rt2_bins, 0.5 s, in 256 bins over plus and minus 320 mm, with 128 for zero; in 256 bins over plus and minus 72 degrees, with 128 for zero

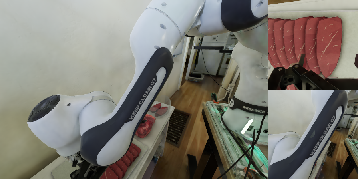R 530 366 70, -8 -26 -96, 28 92 -28, 88. Camera 322 562 523, 33 -85 -41, -93 -36 1

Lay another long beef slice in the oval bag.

0 127 126 120 128 128 128 1
